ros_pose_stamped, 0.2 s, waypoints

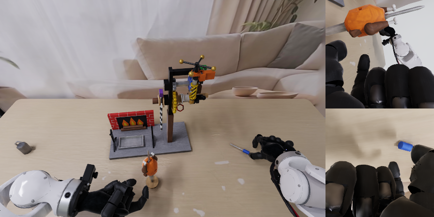R 495 -356 42, 36 46 -81, -79 61 0, 29, tips -13 -130 202, 6 -169 204, -4 -123 119, -5 -129 104, 21 -117 97. L 339 61 124, 63 -53 -57, -49 -84 23, 28, tips -17 139 203, 4 169 193, -4 127 108, 4 136 94, 15 128 80. Camera 161 -10 622, 70 1 -72, 0 -100 -1
right_pose: {position: {x: 0.4953, y: -0.3565, z: 0.0421}, orientation: {x: -0.418, y: 0.855, z: 0.137, w: 0.276}}
right_gripper: {position: 0.0294}
right_thumb: {thumb_x: -0.0132, thumb_y: -0.1300, thumb_z: 0.2019}
right_index: {index_x: 0.0056, index_y: -0.1691, index_z: 0.2040}
right_middle: {middle_x: -0.0038, middle_y: -0.1235, middle_z: 0.1195}
right_ring: {ring_x: -0.0046, ring_y: -0.1286, ring_z: 0.1038}
right_little: {little_x: 0.0206, little_y: -0.1174, little_z: 0.0966}
left_pose: {position: {x: 0.3388, y: 0.0607, z: 0.1244}, orientation: {x: 0.867, y: -0.181, z: 0.411, w: 0.217}}
left_gripper: {position: 0.0276}
left_thumb: {thumb_x: -0.0168, thumb_y: 0.1385, thumb_z: 0.2034}
left_index: {index_x: 0.0037, index_y: 0.1688, index_z: 0.1928}
left_middle: {middle_x: -0.0039, middle_y: 0.1273, middle_z: 0.1075}
left_ring: {ring_x: 0.0044, ring_y: 0.1359, ring_z: 0.0940}
left_little: {little_x: 0.0148, little_y: 0.1279, little_z: 0.0802}

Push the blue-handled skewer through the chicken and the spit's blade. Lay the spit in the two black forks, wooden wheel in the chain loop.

right_pose: {position: {x: 0.4953, y: -0.3564, z: 0.0421}, orientation: {x: -0.417, y: 0.855, z: 0.138, w: 0.276}}
right_gripper: {position: 0.0278}
right_thumb: {thumb_x: -0.0132, thumb_y: -0.1299, thumb_z: 0.2020}
right_ring: {ring_x: -0.0048, ring_y: -0.1287, ring_z: 0.1038}
right_little: {little_x: 0.0205, little_y: -0.1175, little_z: 0.0965}
left_pose: {position: {x: 0.3613, y: 0.0544, z: 0.0918}, orientation: {x: 0.821, y: -0.277, z: 0.472, w: 0.164}}
left_gripper: {position: 0.0287}
